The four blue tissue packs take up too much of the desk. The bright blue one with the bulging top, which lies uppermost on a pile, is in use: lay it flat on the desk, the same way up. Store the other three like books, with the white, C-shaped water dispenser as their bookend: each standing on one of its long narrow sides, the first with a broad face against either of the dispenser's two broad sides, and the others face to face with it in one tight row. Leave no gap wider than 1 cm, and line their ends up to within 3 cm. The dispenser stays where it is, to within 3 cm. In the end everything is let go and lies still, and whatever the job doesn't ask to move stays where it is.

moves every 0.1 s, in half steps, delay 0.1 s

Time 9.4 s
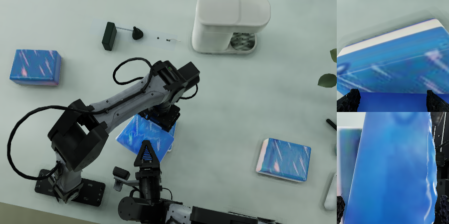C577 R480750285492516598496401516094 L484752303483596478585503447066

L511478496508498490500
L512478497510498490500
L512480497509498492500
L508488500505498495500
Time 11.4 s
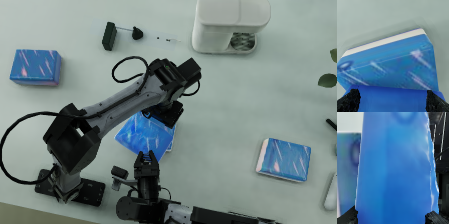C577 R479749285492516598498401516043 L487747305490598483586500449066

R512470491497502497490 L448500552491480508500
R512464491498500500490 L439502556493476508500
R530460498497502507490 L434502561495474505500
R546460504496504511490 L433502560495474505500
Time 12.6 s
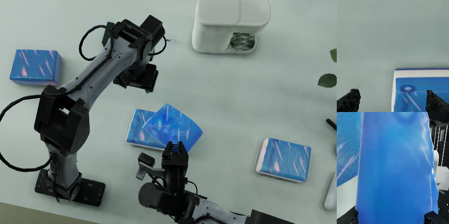C577 R500741290502525597504403525042 L471745326495598481597500477066

R570488542497516525490 L498504498
R557484535501514522490
R548484533501514524490
R551486536502514526490
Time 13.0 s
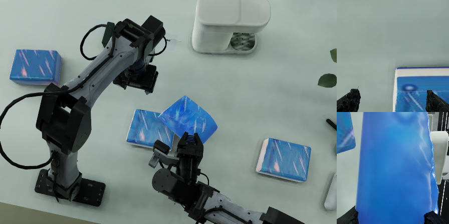C577 R510742296510528595509404527041 L471745326494598479597501476066

R565490543502518526490
R555488537503516524490
R548486535506516525490
R549484536508518527490
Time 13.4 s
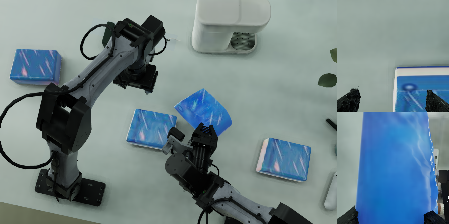C577 R521744302519533593516406530041 L471745326494598479597501476066

R562486542508522527490
R553484536509518525490
R550484534509518525490
R553484538512518526490
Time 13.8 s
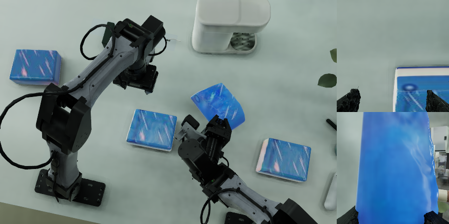C577 R533746307530537588525408530041 L471745326494598479597501476066

R567486543512524526490
R551484538513520524490
R545484539513518522490
R547486547513520522490
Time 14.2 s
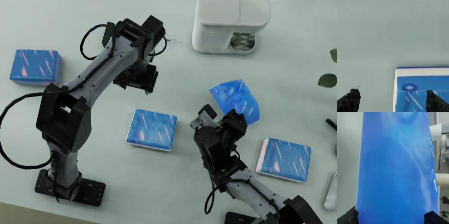C577 R545748311539540583534410528041 L471745326494598479597501476066

R559484555515524523490
R544478552517520521490
R542478554518518519490
R545480558518520519490
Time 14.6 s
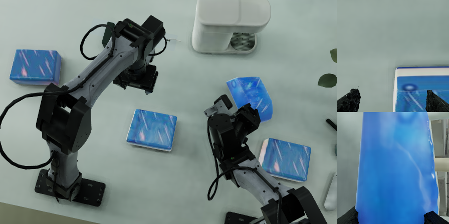C577 R556751315548544576542412524041 L471745326494598479597501476066

R555482564518524517490
R543476556520518516490
R532478552519514514490
R527480547519512512490
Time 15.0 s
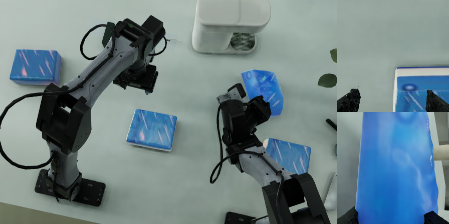C577 R565753321555546569548414519041 L471745326494598479597501476066

R525482548519512510490
R522480544519510510490
R515476540520506508490
R508478535520504508490
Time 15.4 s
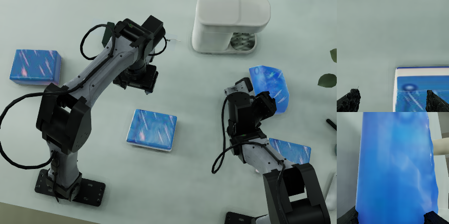C577 R570755324559548565551415516041 L471745326494598479597501476066

R502482530520502506490
R499484531520502506490
R499486531520502506490
R500488529518502506490
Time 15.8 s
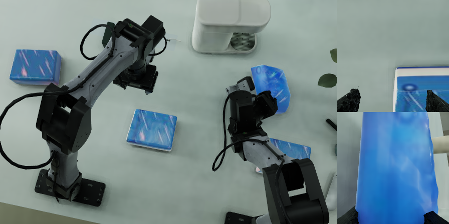C577 R571756325560548565552416515041 L471745326494598479597501476066

R502488526517502504490
R501488522515500503490
R500486520513500503490
R500484518513500503490
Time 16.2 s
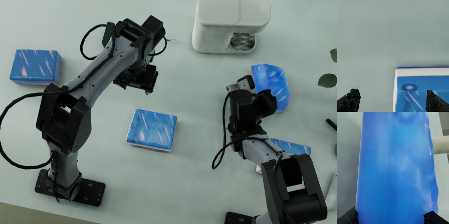C577 R571757326560547565553416512041 L471745326494598479597501476066

R499484516511500504490
R499484516511500504490
R499484516511500502490
R499486516511500502490
R497486515511498502490
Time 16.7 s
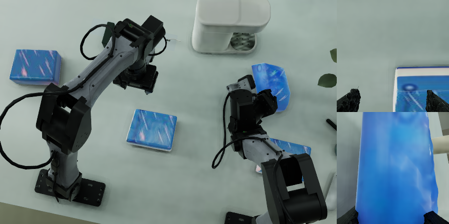C577 R572757326560547565553416512041 L471745326494598479597501476066

R497486513509498502490
R496486511506498501490
R497488507
R499490504
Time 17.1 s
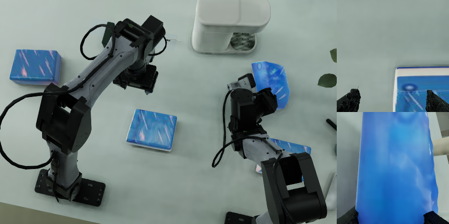C577 R571756328559545567554416509041 L471745326494598479597501476066

R501492504
R500494502
R500496502
hold
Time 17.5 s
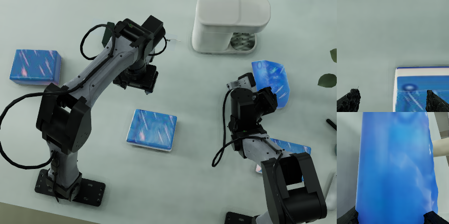C577 R571756328559545567554416509041 L471745326494598479597501476066

hold
R500498500502500500540
R500498500502500500540
R502498498500502500540
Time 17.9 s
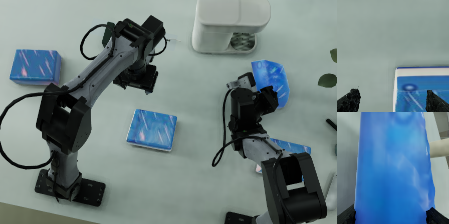C577 R571755329559544568554416508063 L471745326494598479597501476066

R501502496498502500516
R501502496498502500511
R501504494
R501504494
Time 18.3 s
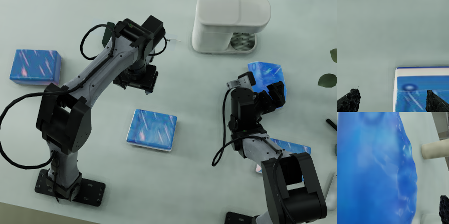C577 R571755329559544568554416507094 L471745326494598479597501476066

R503504493
R503504493
R484506485496504499500
R466508477496508499500
R449506472496508499500
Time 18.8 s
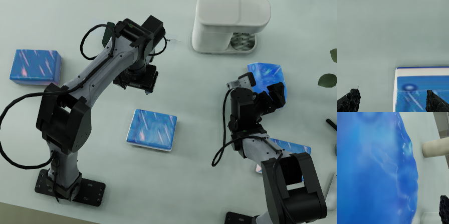C577 R571756328560544567554416508094 L471745326494598479597501476066

R437500473496506499500
R450488470501514506500
R464476465507520513500
R488470454512530520500
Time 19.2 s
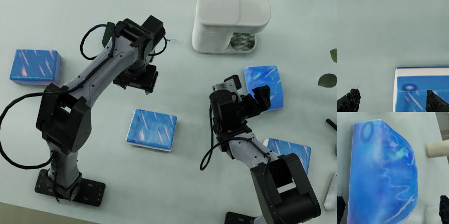C577 R560755326560545566555417508094 L471745326494598479597501476066

R506470441516536525500
R519476435516540527500
R524482429516542527500
R524484431515542530500
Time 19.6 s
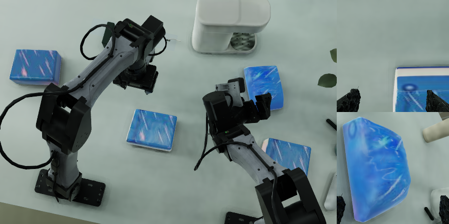C577 R560749320564548560565425490094 L471745326494598479597501476066

R524482431515542530500
R524482433515540532500
R524484433513540532500
R524490433512540534500
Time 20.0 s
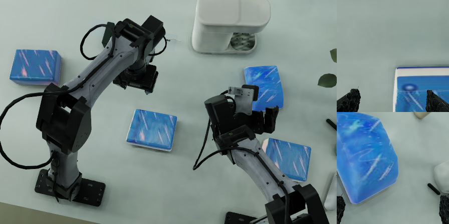C577 R563745312567552553572438469094 L471745326494598479597501476066

R523494436508538535500
R527498435506538538500
R529498436506538538500
R527500437505538540500
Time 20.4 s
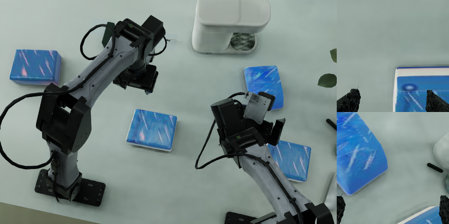C577 R566741305567559546574455450094 L471745326494598479597501476066

R524500440505538540500
R522504440503536540500
R520506440503536540500
R520508442501536541500
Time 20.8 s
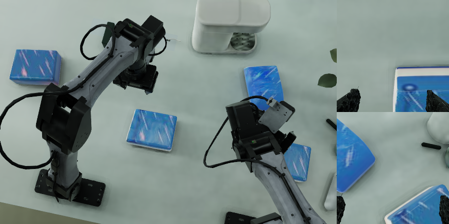C577 R571739299562568538569474433094 L471745326494598479597501476066

R520508442501534543500
R519510445501534543500
R517512447501532543500
R516516450499530543500
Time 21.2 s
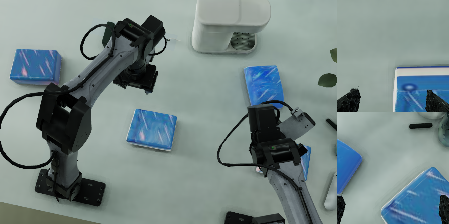C577 R576738292555577531558492419094 L471745326494598479597501476066

R514520450500530545500
R514522452501528545500
R513524454502526547500
R513528456502526547500
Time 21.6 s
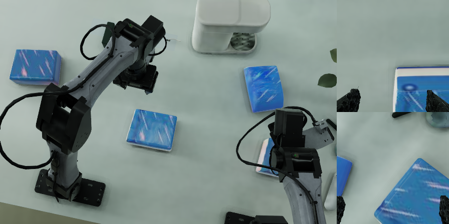C577 R582737287545585527542507409094 L471745326494598479597501476066

R511534457500524547500
R508538459500524549500
R508540461502522549500
R510542461504522548500
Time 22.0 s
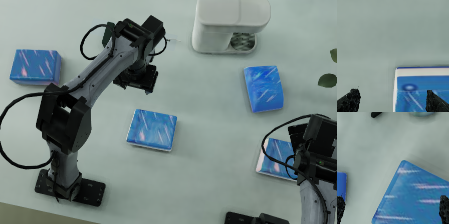C577 R588738283535590525523517404094 L471745326494598479597501476066

R510544463504522548500
R507548466501520545500
R502548471501514543500
R495546477500508539500
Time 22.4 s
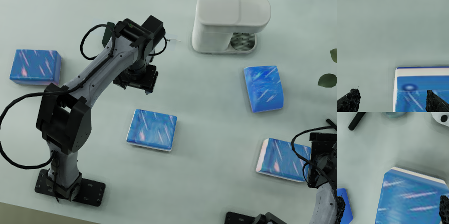C577 R596741278524594525499526403094 L471745326494598479597501476066

R484538483498500529500
R483534487500498527500
R483532489499498525500
R489532486499502525500
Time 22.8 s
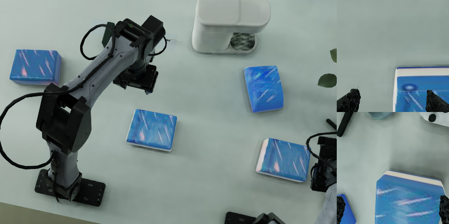C577 R599744275516596525488527404094 L471745326494598479597501476066

R487530488499500523500
R488528490499500523500
R488526492501500522500
R488524492500500520500
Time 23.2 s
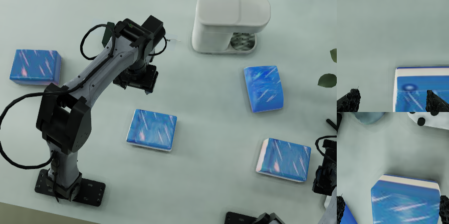C577 R602746273511597524480525405094 L471745326494598479597501476066

R485518497502496518500
R482514500501494514500
R480512502501492512500
R480512502501492512500
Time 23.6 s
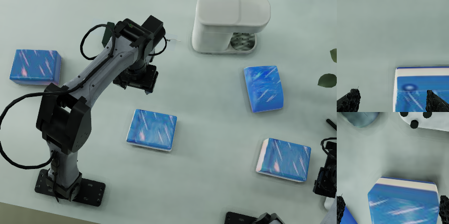C577 R603747272509597524476525406094 L471745326494598479597501476066

R482512502501492512500
R482512502501492512500
R484510503502494510500
R488506501501496506500
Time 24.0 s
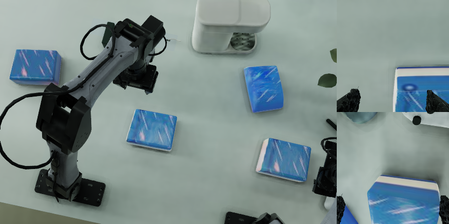C577 R602748272506597524478525406094 L471745326494598479597501476066

R491504498
R493504495
R495504495
R495504495
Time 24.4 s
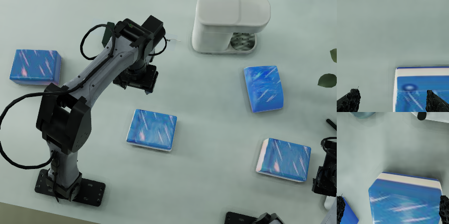C577 R601748273504597526479526406094 L471745326494598479597501476066

R497504495
R497504495
R497504495
R497504497
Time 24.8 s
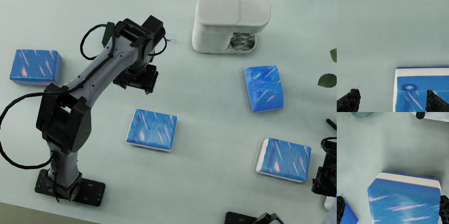C577 R601748273504597525479526406094 L471745326494598479597501476066

R497504497
hold
hold
hold
hold
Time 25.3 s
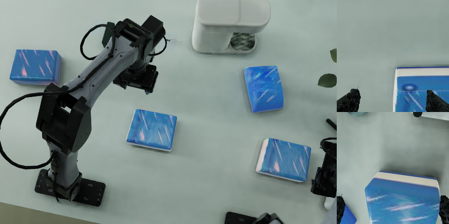C577 R600749272503597525478525406094 L471745326494598479597501476066

R506516499500500500469 L477496509506488509528
R512532497500500500469 L453494520512474516528
R516546499500500500484 L436492526515464521515
R524550505 L424488527517460523500
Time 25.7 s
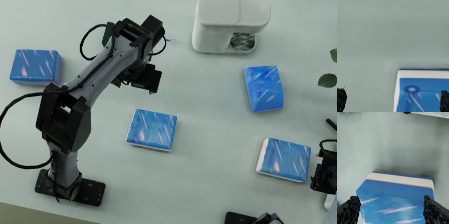C577 R599752270500598522477522405064 L469745327492598480598505481092

R531546512507498492500 L419484524517460523500
R536544515508498490500 L421480521519460520500
R517534523510496490500 L423474521521460520500
R500526527510496490500 L423470521523460520500
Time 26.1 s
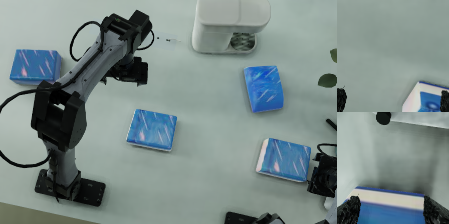C577 R600761268499598520476519405063 L458746331484597483599516500092

R478512531510496490500 L423472521523460522500
R467500536510500492500 L421474521523462522500
R455490538510502490500 L421476521523462522500
R445486539510506492500 L421476521523460522500
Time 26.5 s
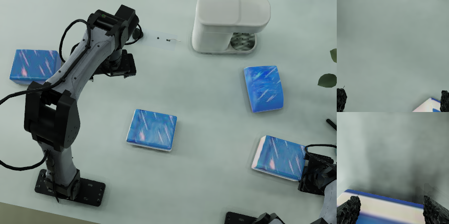C577 R594765270498598521480520404063 L449744335478597486595524520092

R436488536507508492500 L423474521523462522500
R434490535507512494500 L422474519523462522500
R456492526505514495500 L439476513520472518500
R456492524505516495500 L442476515520472518500
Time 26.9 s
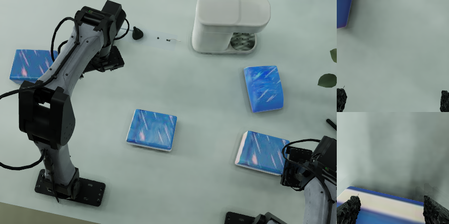C577 R581764274498598522484521404063 L439743338471595488587531538092

R449492527505516495500 L438478516520470518500
R456492526507512492500 L445478512518474517500
R451492527507514494500 L440478515518472517500
R449492529509516494500 L438480517518470519500
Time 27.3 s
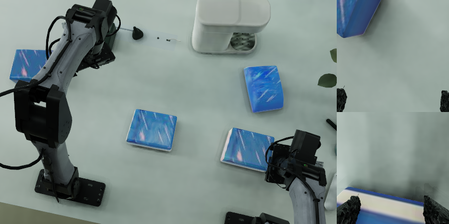C577 R571765276498598520484520403063 L432743340467594490579534551092

R457490530509514494500 L446482516518474517500
R456490532509514496500 L441482521518472519500
R454490533509516496500 L436484524519470520500
R450490535509514496500 L428486528522464524500
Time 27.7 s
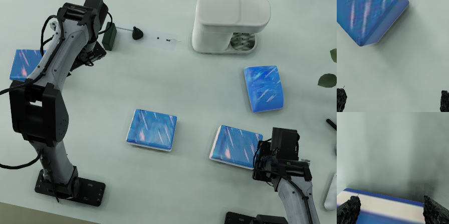C577 R562765278500598520483519403063 L425742342462592490570535562092

R457488536510514498500 L420492530520462524500
R475486538512514497500 L420498530518460527500
R482482541514512497500 L422500529518460527500
R502464528509506496500 L422498527520460526500
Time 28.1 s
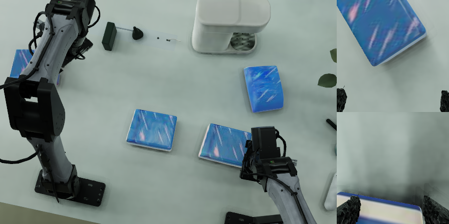C577 R555766278500598518482517403063 L417741345457590490556536574092

R517448515505498497500 L422496525518462527500
R541436518509494496500 L422496525518462527500
R558436514512490497500 L422498525518462527500
R570454503510490498500 L429498520514466526500
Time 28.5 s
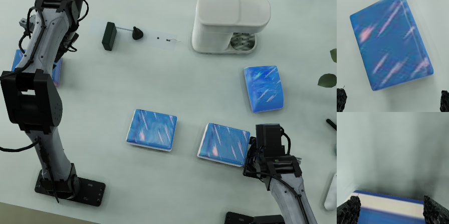C577 R557762280501598520480520404063 L407742349451586488538534586092

R573470496508492498500 L434498516511470524500
R567478496506492499500 L443496512509474521500
R541480501506488499500 L456494503506482517500
R534482505506488499500 L461492498503484516500
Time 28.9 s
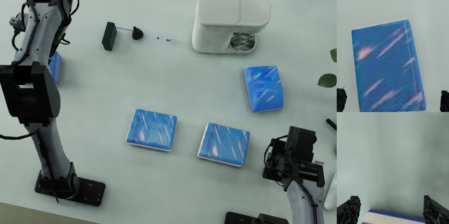C577 R570758278503597522476522405063 L399743353447583486521529593092

R530480508508490498500 L464492495501486514500
R535480509508494498500 L465494497501488514500
R531480510508496498500 L466496493497488513500
R525480513506494499500 L468496493497490513500
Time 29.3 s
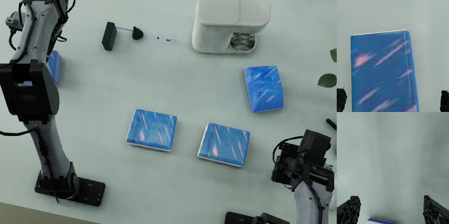C577 R577758276502598522477522405063 L396744355445582485514526596092

R523480513505494497500 L472494492496490511500
R522482516505496497500 L473494487494492511500
R521484514505496497500 L473492487494492511500
R521484514506498499500 L472492486492492512500
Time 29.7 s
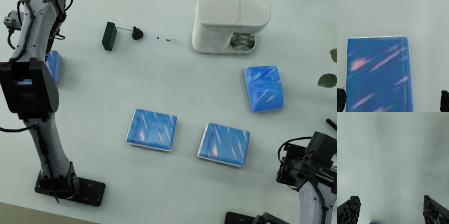C577 R579758275503597522477522405063 L394744356444582485510524597092

R522482516506498499500 L474494483492494510500
R516482517508496498500 L476492483492494510500
R510482518506496499500 L479492480492496510500
R506482519505496497500 L482492481491496508500
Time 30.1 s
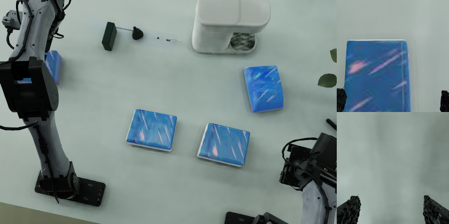C577 R582758275502598522476522405063 L393744357444581485508523597092

R506482519505496497500 L482494481491498508500
R506482517505496497500 L482492481490498508500
R506482517506498499500 L484494483491498508500
R505486515506498499500 L491496488493498506500
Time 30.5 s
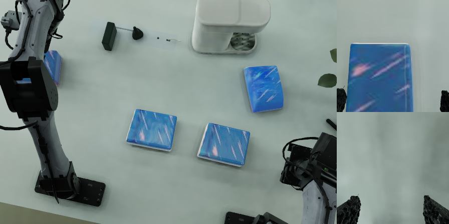C577 R582757275503597523477523405063 L392744356442580483506525597092

R502492510 L496498493
hold
hold
hold
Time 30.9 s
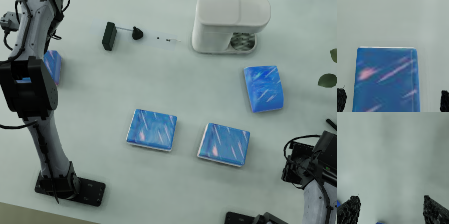C577 R583756277503597524478524406063 L391743354441578481505528596092

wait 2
L497528497
L496550493502498500500
L496552493
L497550495
L497544497510498500500
